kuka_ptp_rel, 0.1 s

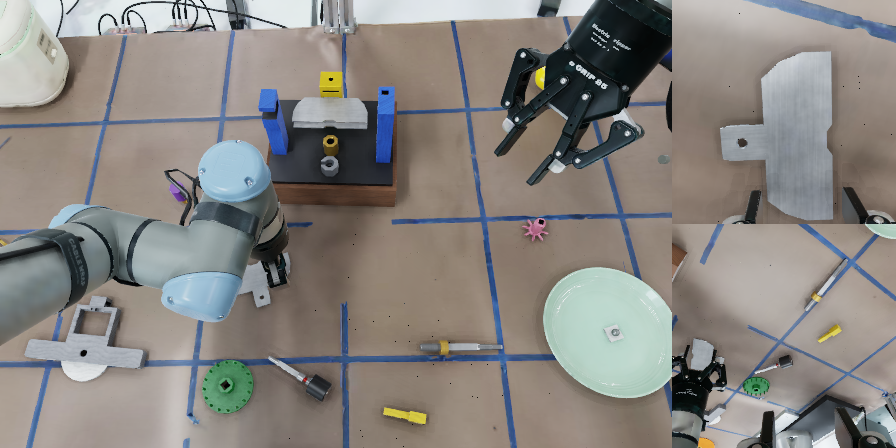R joints 82 -84 81 -63 -69 40, 455 -202 351, -35 42 -84, -80 -60 2, 43. L joints -105 -112 -117 -41 91 239, 470 109 22, 0 0 -100, 96 28 0, 57. Camera 177 -28 802, 42 4 -91, -1 -100 -5

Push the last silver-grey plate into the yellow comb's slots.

R: GRIP(42.9)
L: PTP_REL {A1 -0.01, A2 -0.10, A3 -0.05, A4 0.15, A5 0.00, A6 -0.01}
L: GRIP(56.6)
